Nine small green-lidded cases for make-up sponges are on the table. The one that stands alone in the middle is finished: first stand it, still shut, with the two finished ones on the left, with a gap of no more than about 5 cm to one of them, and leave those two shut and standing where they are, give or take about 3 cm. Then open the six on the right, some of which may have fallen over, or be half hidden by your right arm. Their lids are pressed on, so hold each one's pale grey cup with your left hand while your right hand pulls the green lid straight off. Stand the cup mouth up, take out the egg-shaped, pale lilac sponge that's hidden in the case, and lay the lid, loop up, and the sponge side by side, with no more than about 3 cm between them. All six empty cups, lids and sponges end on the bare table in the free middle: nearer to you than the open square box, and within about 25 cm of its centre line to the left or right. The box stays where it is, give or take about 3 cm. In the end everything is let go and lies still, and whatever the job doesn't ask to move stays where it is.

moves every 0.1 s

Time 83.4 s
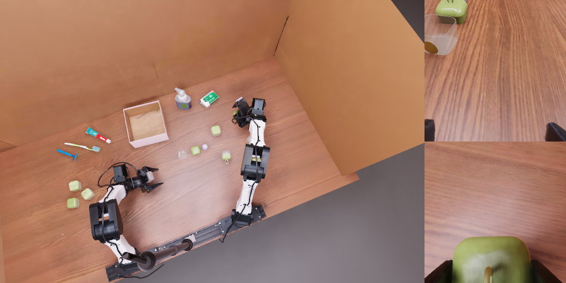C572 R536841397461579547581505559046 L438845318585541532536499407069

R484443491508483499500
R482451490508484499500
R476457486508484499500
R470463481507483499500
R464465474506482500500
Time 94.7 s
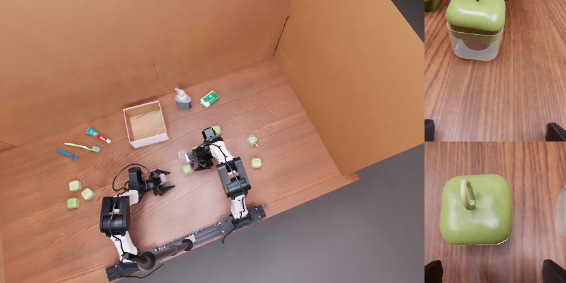C572 R479847333443579480469502595061 L450854315585543531538492408069

R489478501501516491495 L488480479508502501500
R489480497500521488494 L486475474509502501500
R491483494499524487494 L486472475510502501500
R493487493498525486494 L488469479512503500500
R494489494498526485494 L489468483514503500500
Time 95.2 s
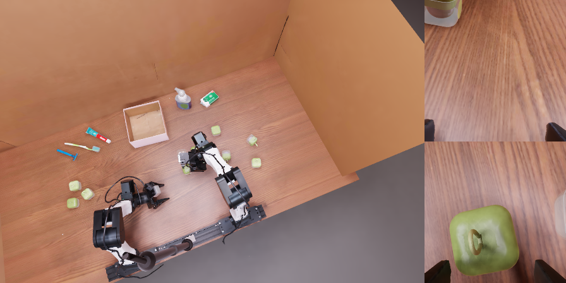C572 R475843330454588489489507599050 L444851299583546530540487409070

R492488497500527485494 L494472494515504499500
R491486500501528485494 L499477504514504499500
R489485502502528486494 L501480510513504499500
R485483506504528487494 L502481510511503498500
R482482509506527488494 L502481511511503498500
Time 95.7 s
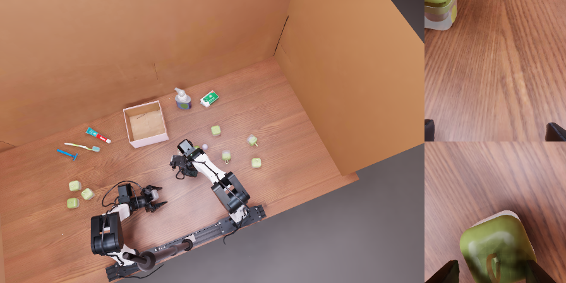C572 R471843325473596497518509598040 L443849296583546531539491408070

R482485510506527488494 L501481511510503498500
R488490511505521492494 L501483511509502498500
R493497511505516495494 L500488510507502499500
R495499510504511497494 L499492509505501500500
R493500508504508498494 L499495507503500500500
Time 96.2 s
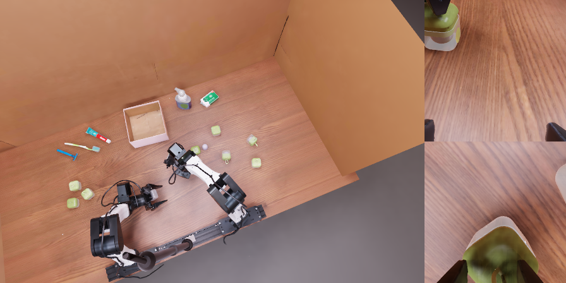C572 R469843325484599503536504593029 L443845298585541532536497407070

R491501507503506499500 L499498504
R490500508504505500500 L499499503
R490500507503505501500 L499500502
R491499507503504501500
R492499506503503501500
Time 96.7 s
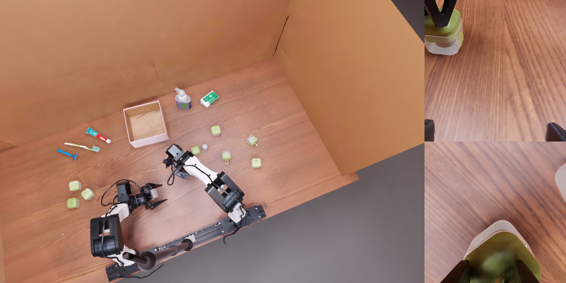C572 R468844326485599504540502592027 L443845298585541533536499407070

R493499506502502501500
R493499505
R494499505
R494499505
R495499504
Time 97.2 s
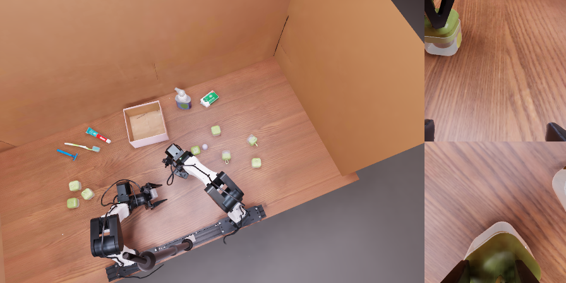C572 R467844327485599505541501591027 L443845299585541533537498407070

R496499503
R497499502
R498499502
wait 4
R503500501500500499500
R506501502
R508501503499500498500
R511502503
R510502503
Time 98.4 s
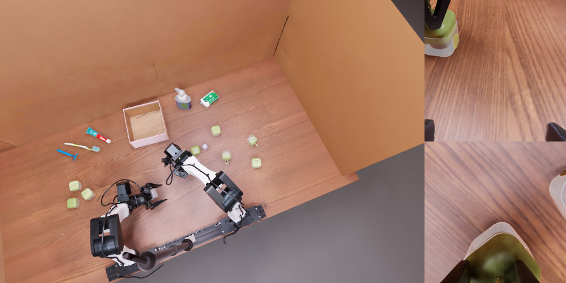C572 R466844327485599506541501591027 L443845299585541533537498407070

R509502502
R509502502
R509502502
R509502502
R508502501
R507502500
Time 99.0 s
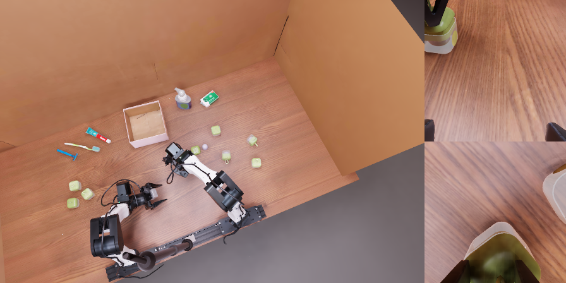C572 R467844328485599506541501591027 L443845299585541533537498407070

R505502498
R504502499
R503502498
R503502498
R502501498
R502501498
R502501498
R502501498
R502501498
R502501498
R502501498
R501501498
R502501499
R501501499
R501501499
R501501499
R501501499
R504502500499500499500
R507502501
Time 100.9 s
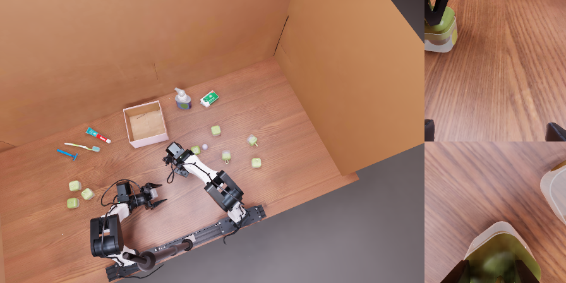C572 R468845329485599506541501591027 L443845299585541533537498407070

R509503502498500498500
R511504502498500497500
R509504502498500498500
R506503502
R504503502
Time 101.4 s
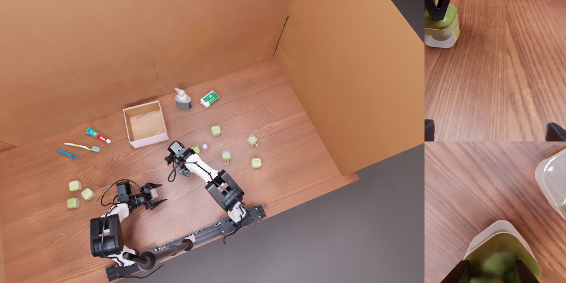C572 R470845329487599505541501591027 L443845299585541533537498407070

R503503501
R502503501
R497500503
R497500503
R497500503
R497500503
R497500502
R498500502
R498500502
R498500502
R498500502
R498500502
R498500502
R498500502
R498500502
R498500502
R498500502
R493487507502498504508
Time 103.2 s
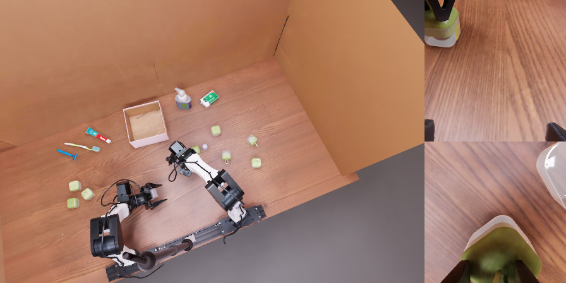C572 R472845328488599503541502591028 L443845299585541533537498407070

R488474513504496507508
R487472513505490512513
R486472512506485517509
R487475505505481521512
R490476497503478522509
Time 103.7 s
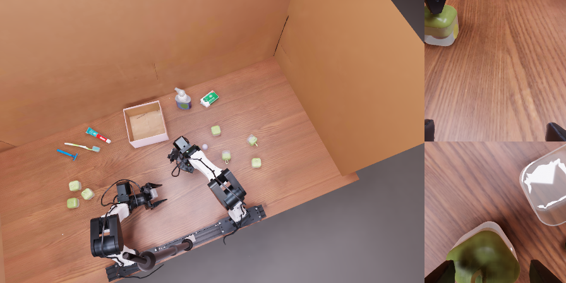C572 R472844333479598503531504595048 L443845299585541533537498407070

R492478490502476522512 L506503512500502500500
R491480490502475523509 L512505523500503500500
R491480489503475523509 L516506534500504500500
R491480490503475524505 L518503537501505500500
R490479492504475525505 L517503537500504500500
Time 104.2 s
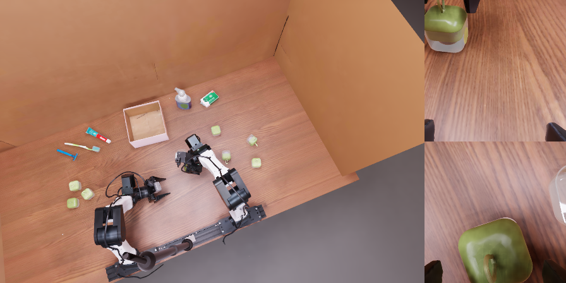C572 R474844330460591492505511599063 L447848307586541529533498406070

R489478495505475526500 L517503536500504501500
R489483496505476525500 L517503534501504501500
R489491496504478524500 L517503533501504500500
R487507494503483518500 L518505530499504500500
R486519493502489513500 L520506528499505500500
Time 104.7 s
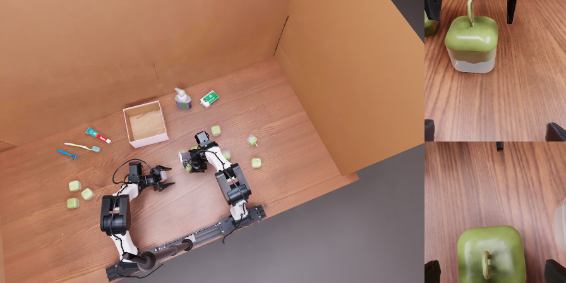C572 R474847331444581485482506598065 L453851320588541525528499404070

R488511492501493509500 L525506523499503500500
R490499492500496507500 L527506518
R490490496501497507500 L527506514
R490488498502497506500 L522505512
R490488497501498506500 L518504511
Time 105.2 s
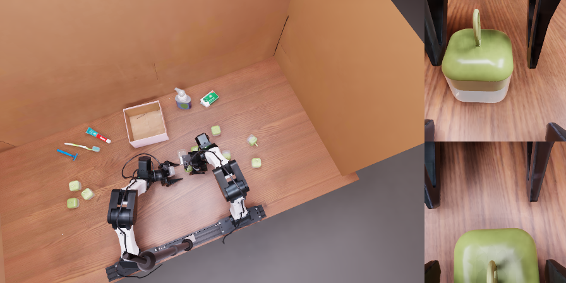C572 R473851330442580483479506598065 L462854325588541523525499403070

R490488497501498506500 L516502510
R492489499501499505500 L514501509
R494491499501499504500 L514500509
R496492499502499502500 L513501508
R497493500 L513502508
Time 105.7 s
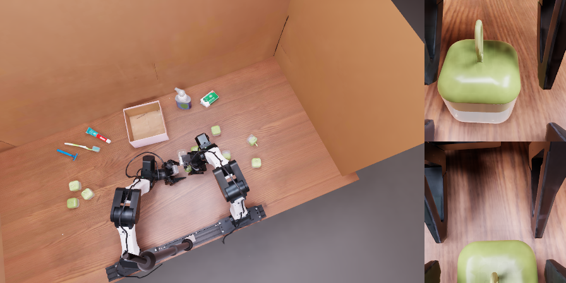C572 R472849329439577482478505597065 L465855327588541523526498403070

R498495500 L513502507
R499497501 L511502506
L508502505
L506502505
L506503505
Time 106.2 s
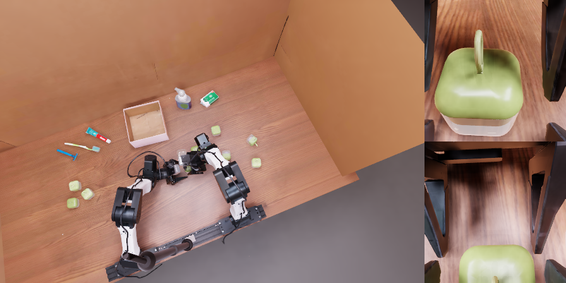C572 R471848329439577483477504597065 L467855327589540523526498403070

L506502505
L506503504
L504502503
L502502501
L501502501
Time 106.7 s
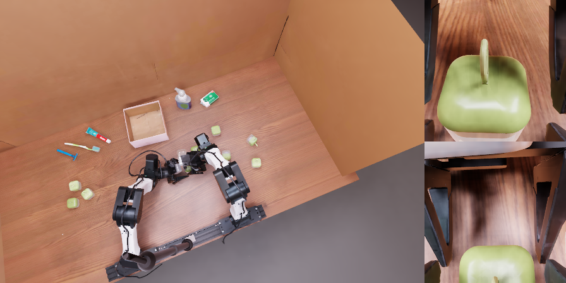C572 R471848329439577483477504597065 L468855328588541523526499403070

L500502500
L500502500
L499502499
L499502499
L500502499
L500502499
L499502499
L499502499
L500502499
L502502501
L504502503
L504502503
